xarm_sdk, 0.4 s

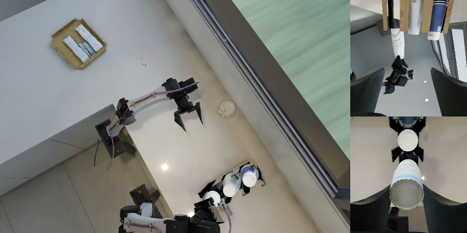R 283 -339 362, 74 -1 -68, -3 -100 -1, 52. L 411 10 301, 2 -88 -48, 94 -14 30, 86. Camera 220 -142 1438, 12 20 -97, 86 -50 0
right.set_servo_cartesian([282.9, -339.4, 361.8, -179.0, -47.5, -2.4])
right.set_gripper_position(505)
left.set_servo_cartesian([411.1, 10.1, 300.9, 147.9, 55.4, 54.3])
left.set_gripper_position(844)

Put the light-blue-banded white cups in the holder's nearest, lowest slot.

right.set_servo_cartesian([299.2, -336.9, 306.8, -179.3, -46.3, -2.9])
right.set_gripper_position(108)
left.set_gripper_position(850)
